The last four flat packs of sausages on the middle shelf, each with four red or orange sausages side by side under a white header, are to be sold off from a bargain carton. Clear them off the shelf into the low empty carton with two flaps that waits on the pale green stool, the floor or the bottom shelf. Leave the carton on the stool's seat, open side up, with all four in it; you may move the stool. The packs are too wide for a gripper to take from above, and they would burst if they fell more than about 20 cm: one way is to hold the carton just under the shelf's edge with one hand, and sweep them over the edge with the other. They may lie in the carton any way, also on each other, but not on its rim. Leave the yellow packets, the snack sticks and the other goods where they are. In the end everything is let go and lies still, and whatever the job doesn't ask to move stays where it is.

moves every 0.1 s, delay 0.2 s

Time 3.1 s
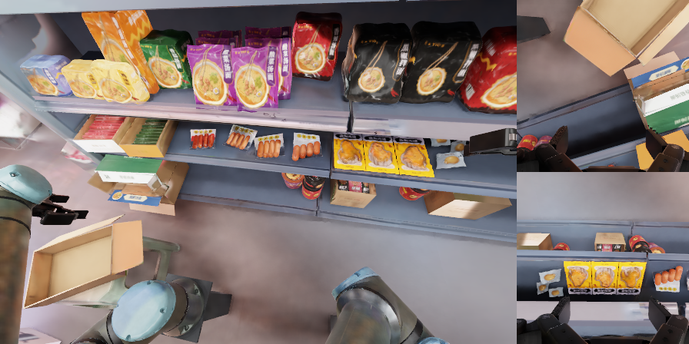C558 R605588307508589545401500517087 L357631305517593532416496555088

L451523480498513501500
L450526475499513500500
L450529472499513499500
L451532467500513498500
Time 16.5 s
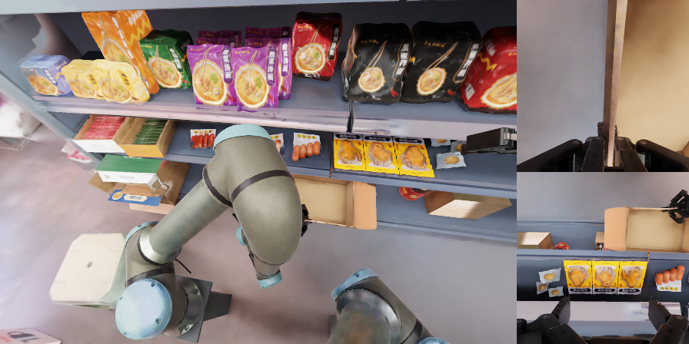C558 R606592311508589545401500517087 L539722320554582520516467593007

R503539531499501499500
R498544535498501499500
R493550537498501499500
R487554538499501498500
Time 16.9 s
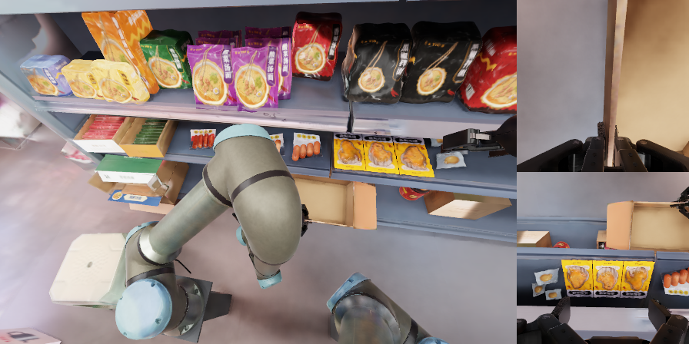C558 R608605322510590543402502518087 L539722320554582520516467593007

R480558537
R473561535500501498500
R466562531500501498500
R460562526501501497500
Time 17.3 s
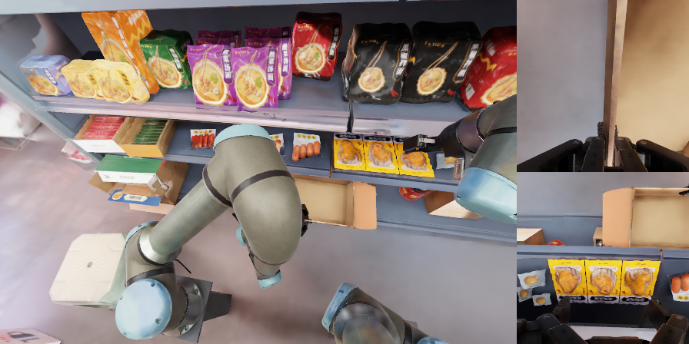C558 R601626335512590542402504519087 L539722320554582520516467593007

R454561520502501497500
R451559513503501498500
R449556506504502498500
R450552499504502499500
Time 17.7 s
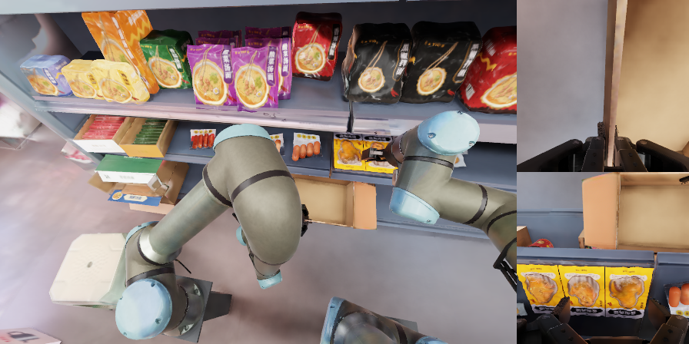C558 R585648344516588544402508520087 L539722320554582520516467593007

R450547493504501499500
R453542488504501500500
R457536485504501499500
R462531483504501500500
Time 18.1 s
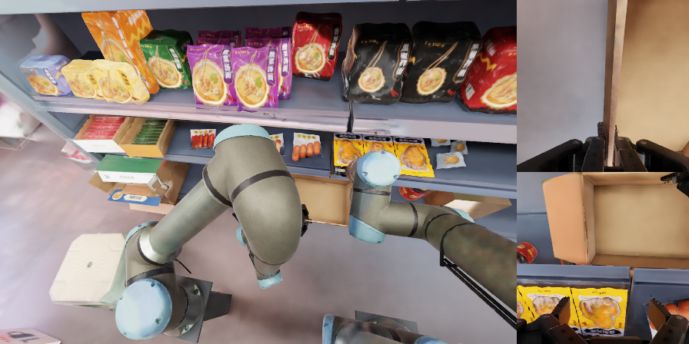C558 R567666342518585549403508523087 L539722320554582520516467593007

R467526482504501500500
R473521482504501500500
R479516484503501500500
R485511488
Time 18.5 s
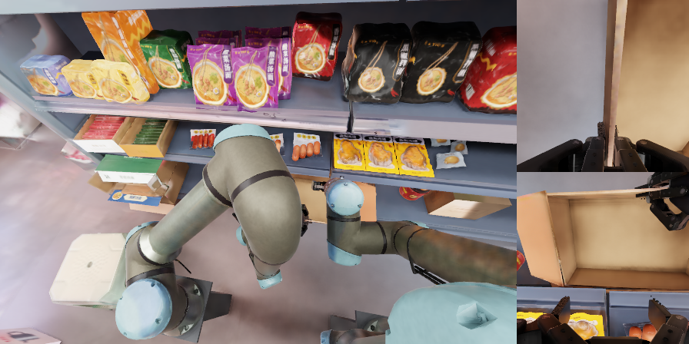C558 R554676335519582553403506524087 L539722320554582520516467593007

R491507493
R496503497
R499501499
hold
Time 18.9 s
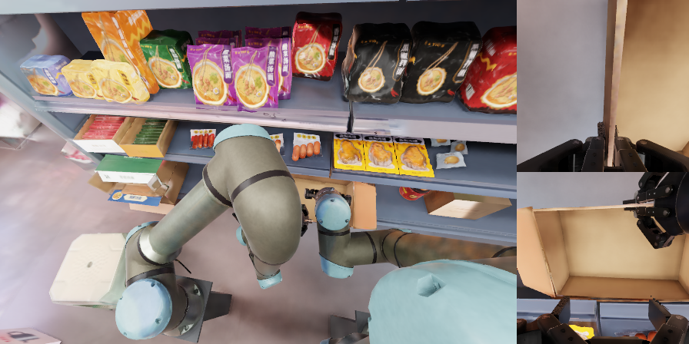C558 R550678332519582554403506525087 L539722320554582520516467593007

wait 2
R499499506502500500500
R498496527504499500500
R497491556508498500500
R497488584510497500500
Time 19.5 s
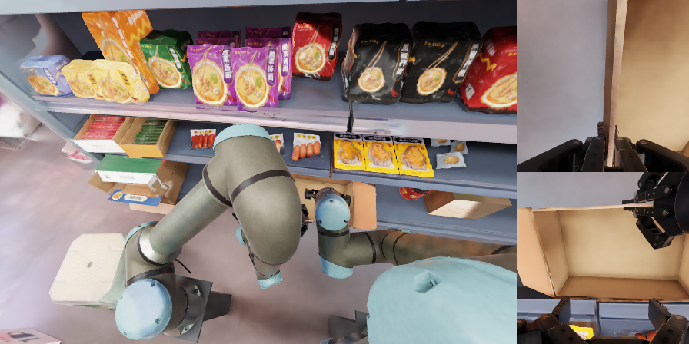C558 R550678335519581556403505525087 L539722320554582520516467593007

R497488601513497500500
R498489612515496499500
R498491615516496499500
R500494612516496498500
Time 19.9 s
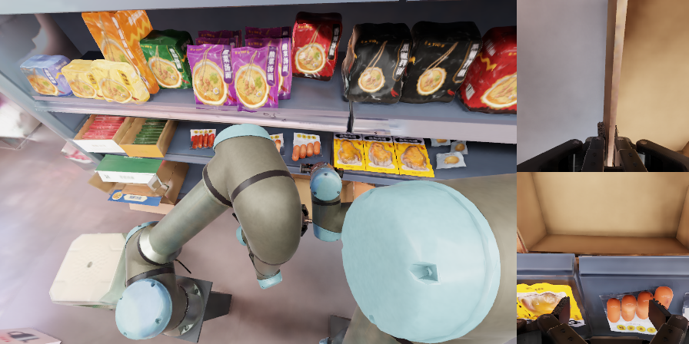C558 R548673370516571569402502521087 L539722320554582520516467593007

R501498603515497498500
R502501589514497498500
R502503573512497498500
R502504554510498499500
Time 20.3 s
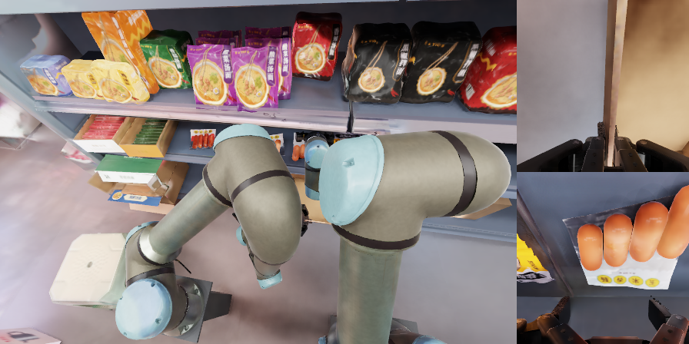C558 R548672409515555582402500517087 L539722320554582520516467593007

R502504533506499499500
R501502514
R501500503
hold
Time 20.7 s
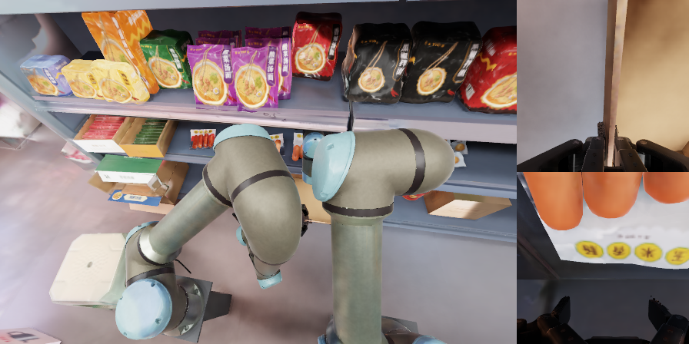C558 R548673423514547587401500515087 L539722320554582520516467593007

hold
hold
R501502500500500500472
R500503500499500500472
R500507499498500500473
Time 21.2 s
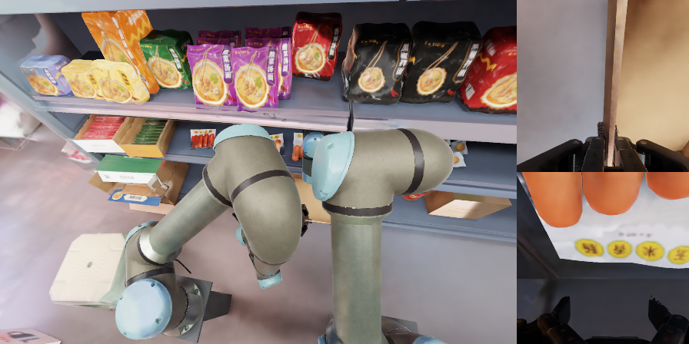C558 R548673423514547587401500515087 L539722320554582520516467593007

R500510499497500501489
R500513499496500501500
R500516499495500501500
R500517499495500501500
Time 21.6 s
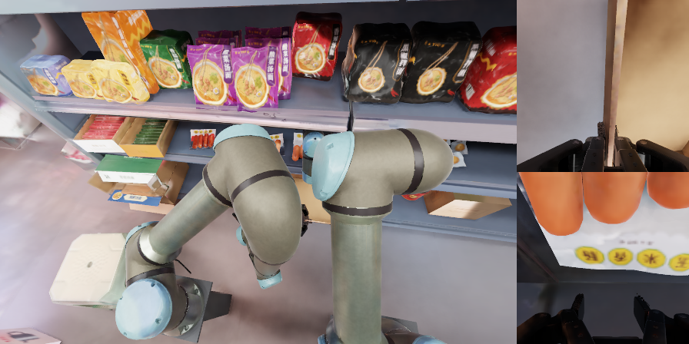C558 R548676423513550585401500515059 L539722320554582520516467593007

R500516499495500501500
R500515498495500501500
R500513497496500500500
R499510493497500500500
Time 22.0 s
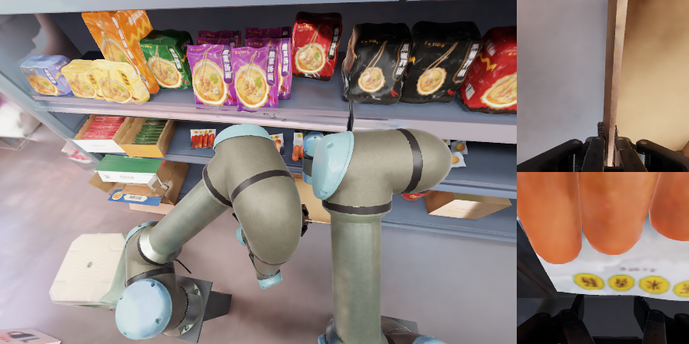C558 R548682422513556582401500515059 L539722320554582520516467593007

R498508490
R497504487
R497500487
R496499486
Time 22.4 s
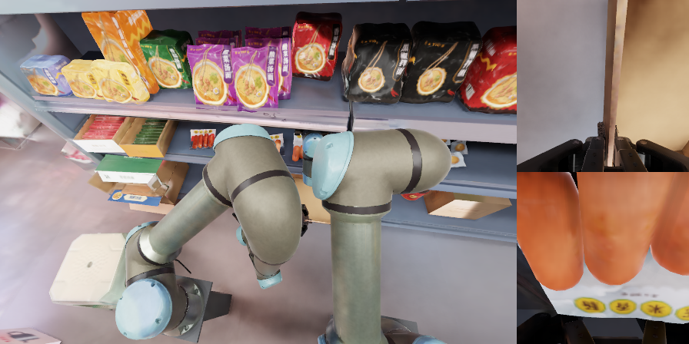C558 R548685419513558580401501515059 L539722320554582520516467593007

R496499486
R496498485
R497498485
R496498485
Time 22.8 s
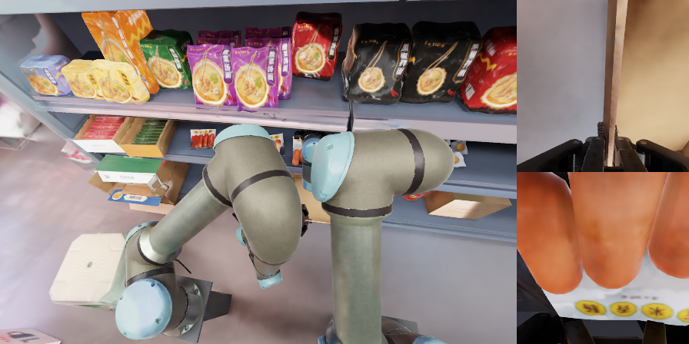C558 R547685414513558580401501515059 L539722320554582520516467593007

R496499486
R496499485
R496499485
R496499485
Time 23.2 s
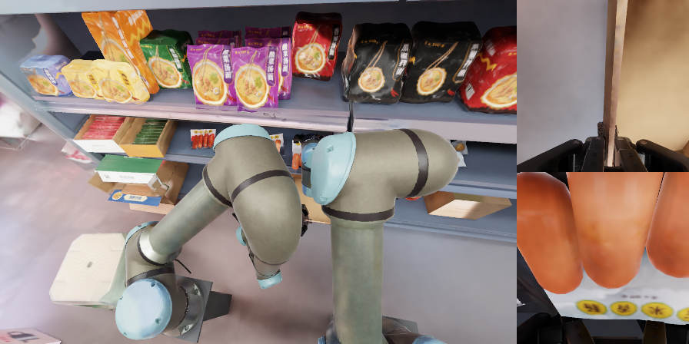C558 R546685409513558580401501515059 L539722320554582520516467593007

R496499486
R496499486
R496499485
R496499485
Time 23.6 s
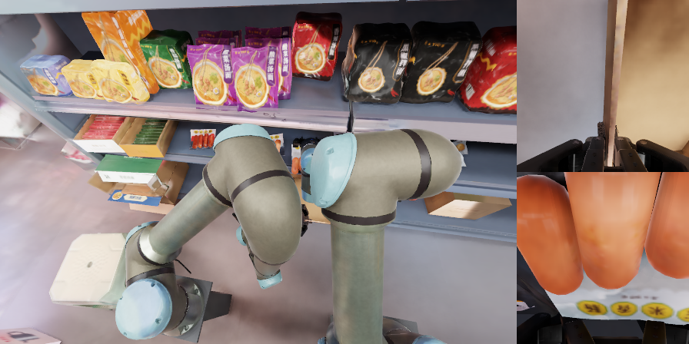C558 R544685403513558580401501515059 L539722320554582520516467593007

R497498485
R497498486
R496498485
R496498486
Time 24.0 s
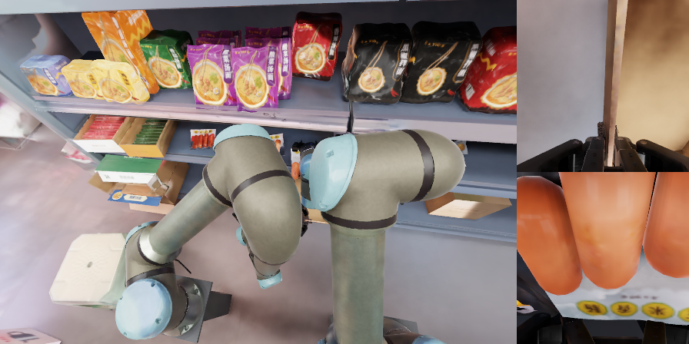C558 R543685398513558580401501515059 L539722320554582520516467593007

R496498485
R497493486
R496489486
R496482487
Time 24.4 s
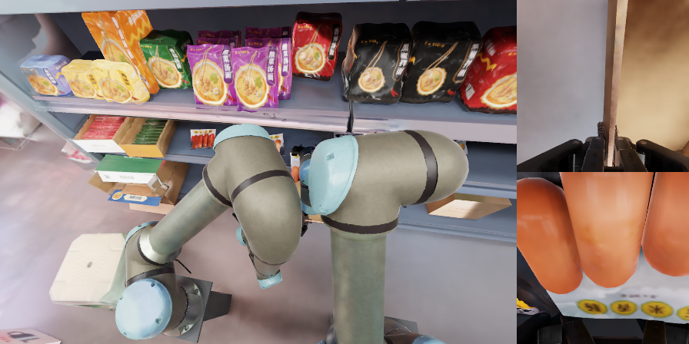C558 R542684392513558580401501515059 L539722320554582520516467593007

R496479487
R497478488
R498480489
R498485492
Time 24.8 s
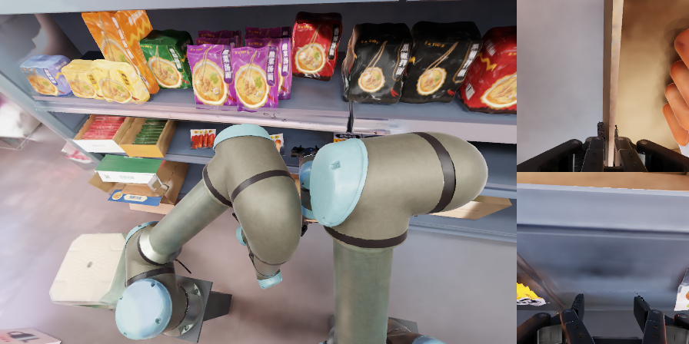C558 R541678387513558580401501515059 L539722320554582520516467593007

R498488495
R499494498
R500497499
hold
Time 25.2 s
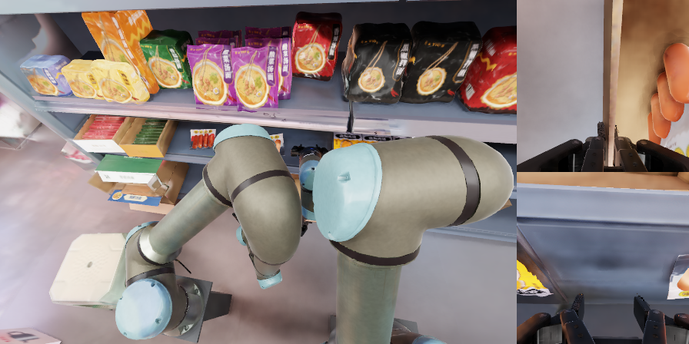C558 R541673385513558580401501515059 L539722320554582520516467593007

hold
L494496501498498500493
L478487504491494501493
L454474504480489501493
L433461501471484501493
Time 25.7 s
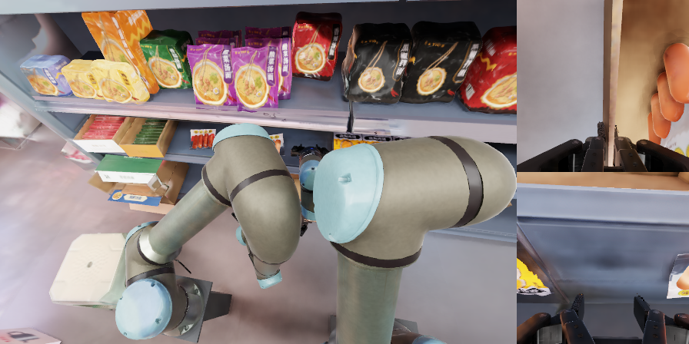C558 R541673385513558580401501515059 L536720320554582518514470594007

L421452493466480500493
L419447483464478498493
L425449476466478496493
L441457474472482496493
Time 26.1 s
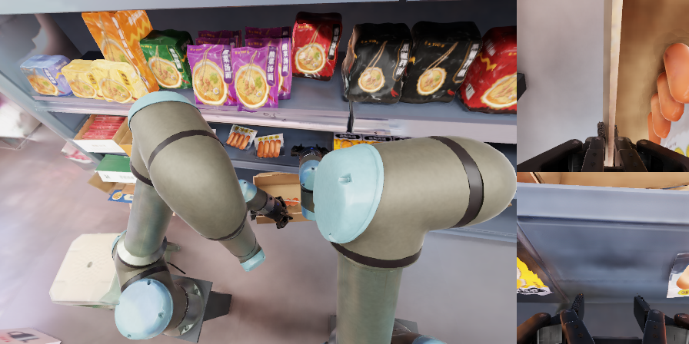C558 R541673385513558580401501515059 L510704318552585496491510599007

L462472480482488497493
L484487490492495499493
L496498497497498500493
hold
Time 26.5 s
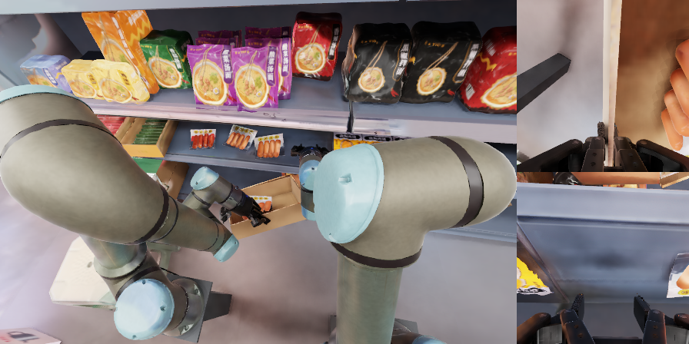C558 R541673385513558580401501515059 L493692311558580484475536590007

hold
hold
hold
L500505498501501502493
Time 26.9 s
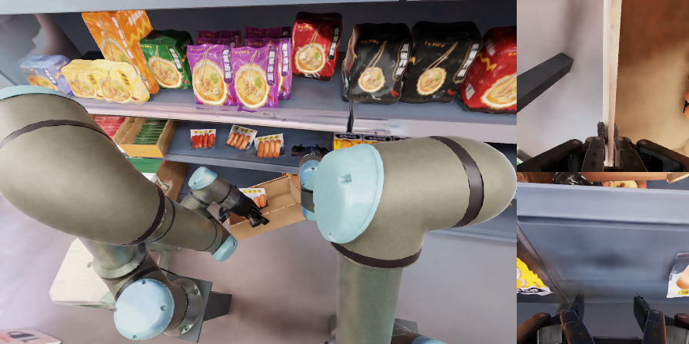C558 R541673385513558580401501515059 L493692311557580483474537589007

L499518494503504506493
L498536489506508513493
L494551484509512518493
L490559482512516523493
L485560483516519525493
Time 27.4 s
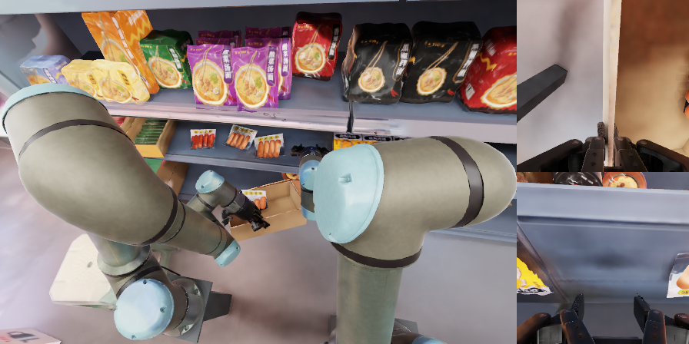C558 R541673385513558580401501515059 L493703308545588485478527594007

L482556487518521526493
L481548493520522524493
L482538498519522521493
L485528502518520518493
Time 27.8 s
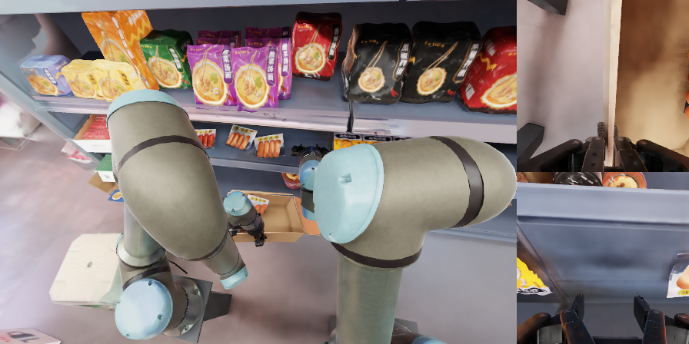C558 R541673385513558580401501515059 L487724303512599498498502600007

L489518503515516514494
L493510503510511508493
L496504501504505503494
L498501500
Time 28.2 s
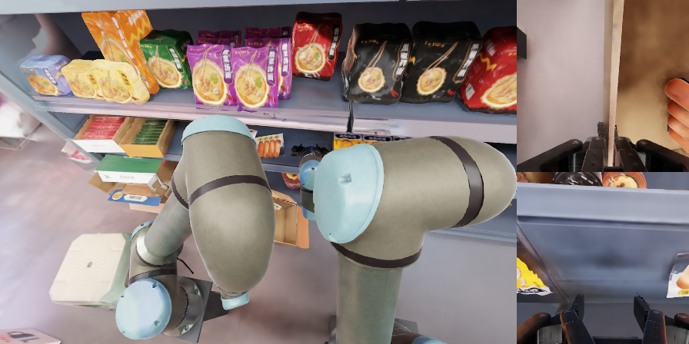C558 R541673385513558580401501515059 L483731304495598517521484596007

hold
hold
hold
L499500502499500500494
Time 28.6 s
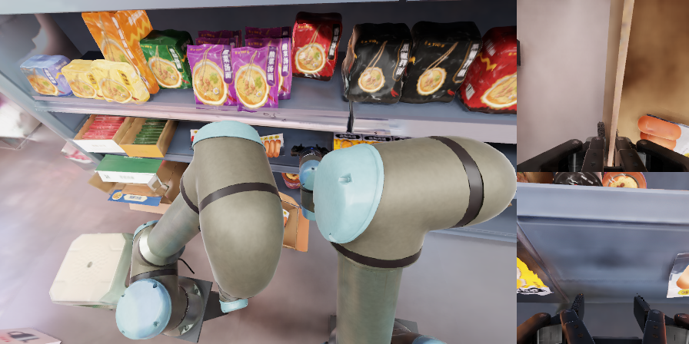C558 R541673385513558580401501515059 L483732304495598518522484596007

L500502506497500496493
L501504513493499491493
L502504521492499485494
L500501531492500480494
L497496538496501476494
L492490544500502474494
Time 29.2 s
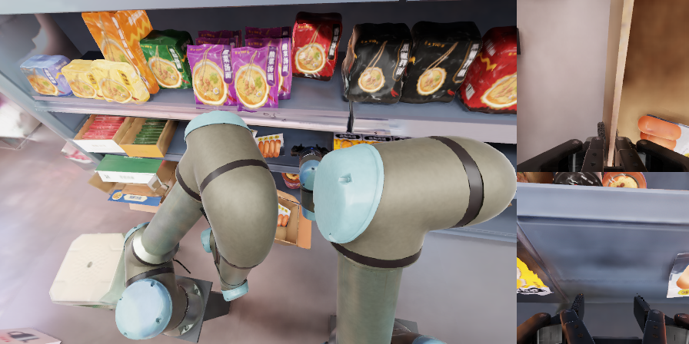C558 R541673385513558580401501515059 L483733311511599509519489598007

L486485546505503475494
L480482545509503477494
L477482539511503481494
L479484530511502485494
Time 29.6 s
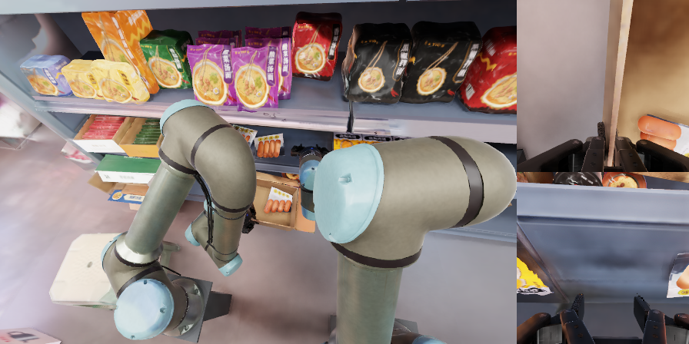C558 R541673385513558580401501515059 L478728327542590512518479596007

L485489519508502491494
L493495508504501496494
L499499502
hold
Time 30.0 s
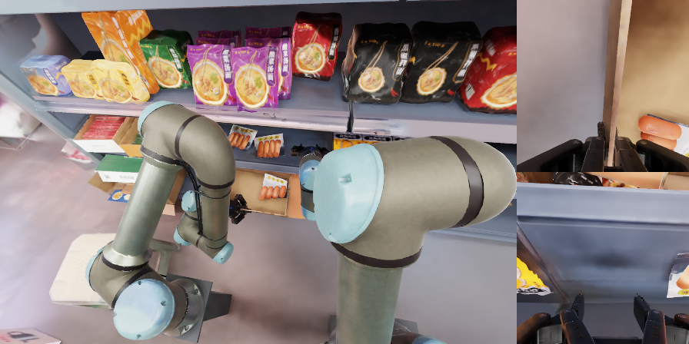C558 R541673385513558580401501515059 L472723335554582520516467593007

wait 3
R497500505
R491501517
R481503534
R471506547502500500500
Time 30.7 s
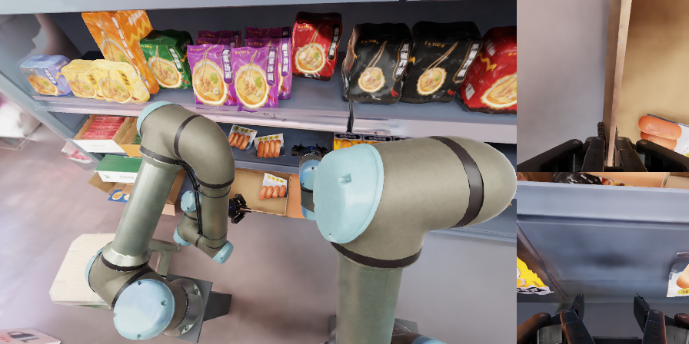C558 R540673387513558581401500515059 L473723335554582520516467593007

R461506556503500499500
R452507559503501499500
R446507559503501499500
R444507554503501499500
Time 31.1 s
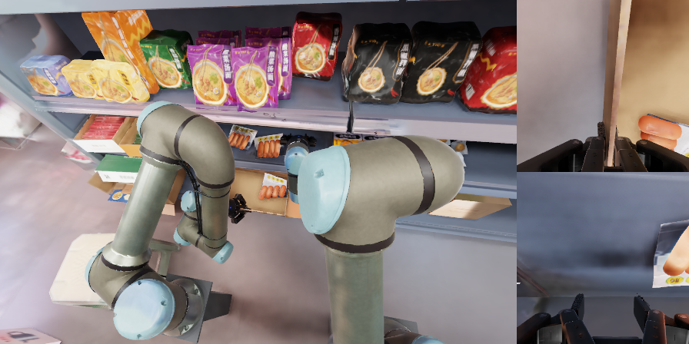C558 R527674407513555582401501516059 L473723335554582520516467593007

R446506546503500499500
R451505536503500500500
R460505525
R474504515501501500500
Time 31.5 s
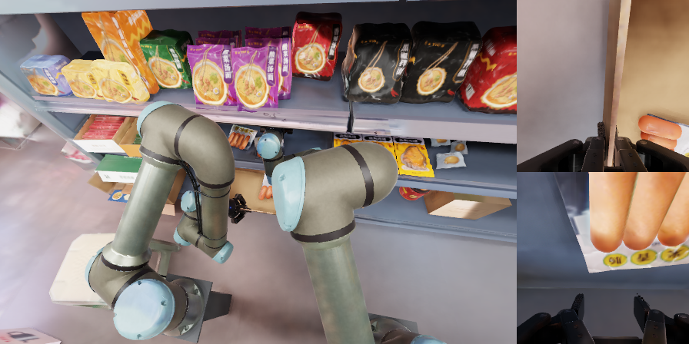C558 R507675424514551585401500516059 L473723335554582520516467593007

R488504506
R497503501
R499503499
R499503499
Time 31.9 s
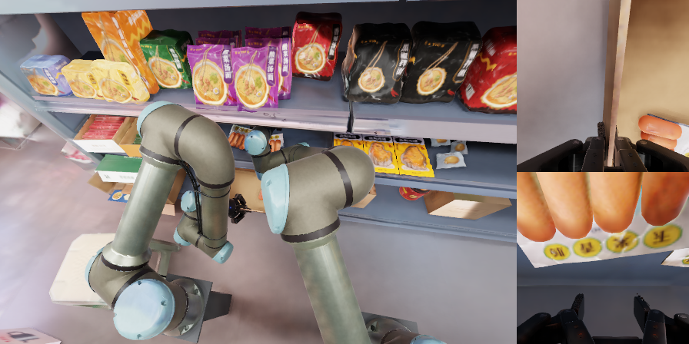C558 R500675428515550585402500517059 L473723335554582520516467593007

R499503500
R499503500
R500502500
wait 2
R500502499
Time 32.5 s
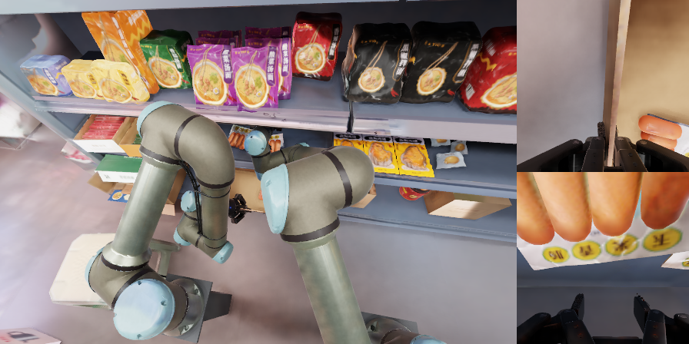C558 R500676428515550585402500517059 L473723335554582520516467593007

R500504499
R500507499498499500500
R500510499
R500513499496500501500
R501513499496500501500
R500515498495500501500
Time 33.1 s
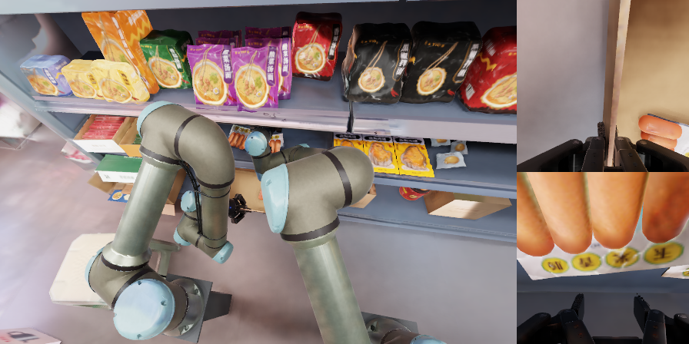C558 R500679428514552584401501517059 L473723335554582520516467593007

R501515498496500501500
R500514496497500501500
R500511494497500501500
R500507491
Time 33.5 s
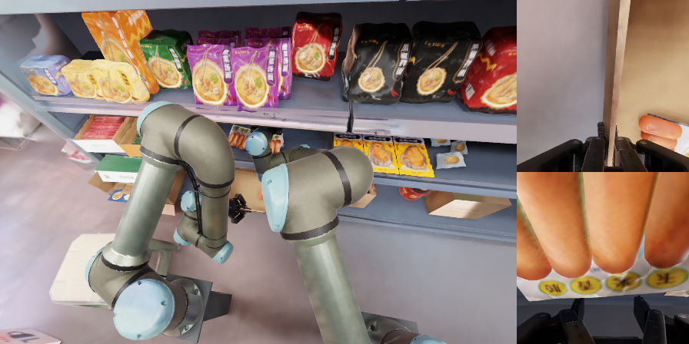C558 R500685427514557581401500517059 L473723335554582520516467593007

R500504488
R500499486
R499498485
R499498485
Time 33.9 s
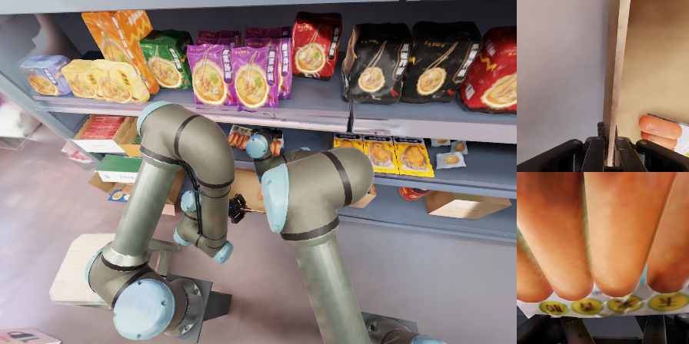C558 R500687423514559580401500517059 L473723335554582520516467593007

R499498485
R500498485
R499498485
R499498485
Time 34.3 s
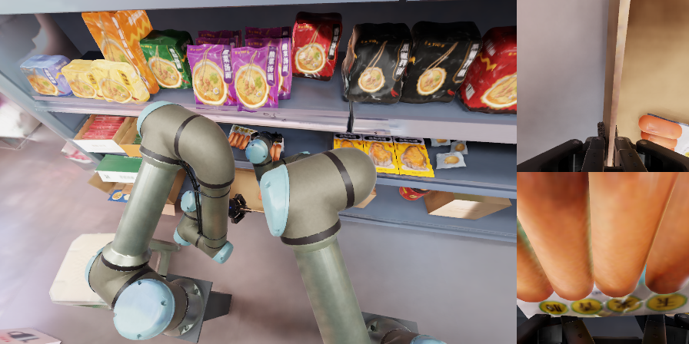C558 R500687417514559580401500517059 L473723335554582520516467593007

R499498485
R499498485
R499498485
R499498485
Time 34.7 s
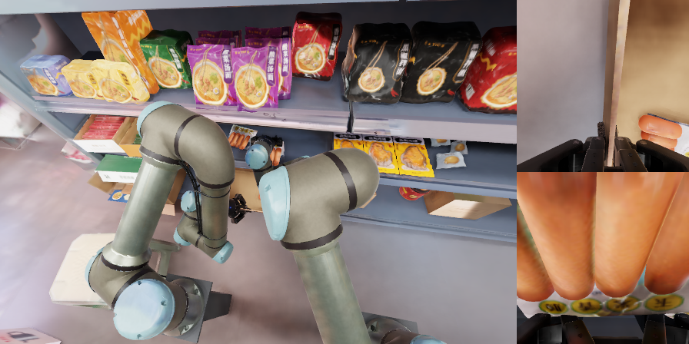C558 R500687412514559580401500517059 L473723335554582520516467593007

R500498485
R499498485
R499497485
R499498485
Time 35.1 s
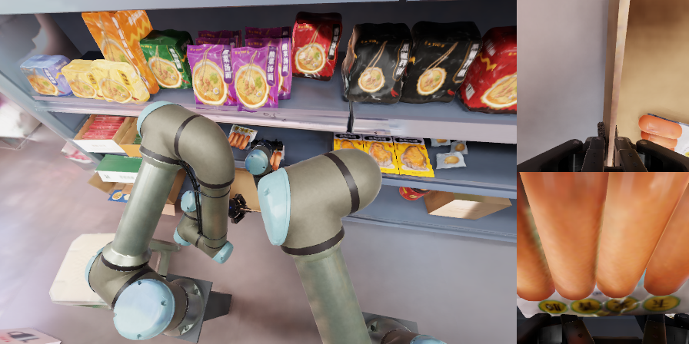C558 R500687406514559580401500517059 L473723335554582520516467593007

R499498485
R499498485
R499497485
R499497485
